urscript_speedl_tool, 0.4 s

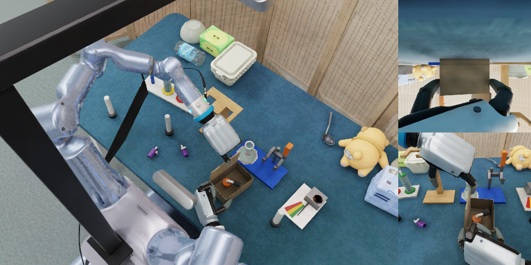R 67 1152 453, 64 34 69, -74 0 68, 83, tips 4 52 133, 5 151 140, -7 87 84, -25 86 81, -44 91 80. L 66 1052 557, 2 99 12, 60 8 -79, 91, tips -1 42 137, -2 150 145, 11 83 87, 29 84 82, 48 90 80. Camera 1196, 0 86 51, 100 0 0

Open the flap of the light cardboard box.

speedl(in_tool([0.000, 0.000, 0.000, 0.00, 0.00, 0.00]), a=5) # right
rq_move(70) # right
set_thumb([0.000, 0.000, 0.000]) # right
set_index([0.000, 0.000, 0.000]) # right
set_middle([0.000, 0.000, 0.000]) # right
set_ring([0.000, 0.000, 0.000]) # right
set_little([0.000, 0.000, 0.000]) # right
speedl(in_tool([0.000, -0.001, 0.002, -0.01, 0.00, -0.01]), a=5) # left
rq_move(11) # left
set_thumb([0.000, 0.000, 0.000]) # left
set_index([0.000, 0.000, 0.000]) # left
set_middle([0.000, 0.000, 0.000]) # left
set_ring([0.000, 0.000, 0.000]) # left
set_little([0.000, 0.000, 0.000]) # left
